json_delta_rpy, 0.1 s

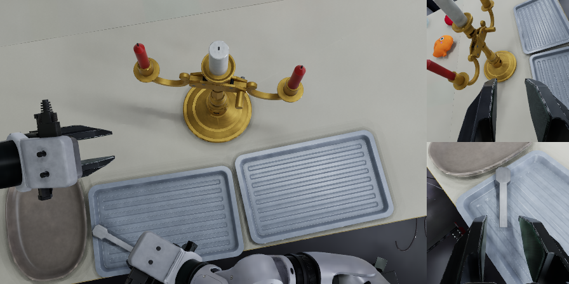R 179 156 37, 44 67 -59, 78 -61 -11, 29. L 300 151 220, 14 -83 -55, -94 7 -34, 25. Camera 142 50 822, 22 -4 -97, -19 -98 0

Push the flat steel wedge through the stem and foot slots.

{"right": {"position": {"x": 2.5, "y": 3.7, "z": -3.7}, "rotation": {"roll": 0.9, "pitch": -0.2, "yaw": 0.1}, "grip": 0.30}, "left": {"grip": 0.32}}
